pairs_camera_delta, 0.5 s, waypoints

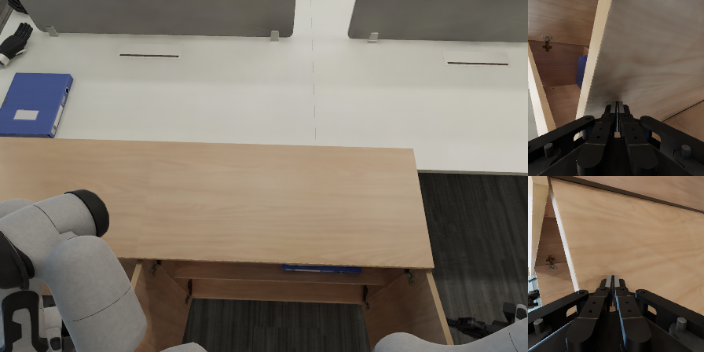R 542 427 1073, -73 0 68, 56 57 60, 1. L -433 405 1087, 75 8 66, -57 56 59, 1. Camera 1504, 0 -46 -89

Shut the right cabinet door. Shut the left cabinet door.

R: position x=-60 y=+9 z=-5 rotation rx=-0.3 ry=+3.6 rz=+6.2 grip=-1 | L: position x=+60 y=+9 z=-5 rotation rx=+1.5 ry=-3.9 rz=-6.3 grip=-1
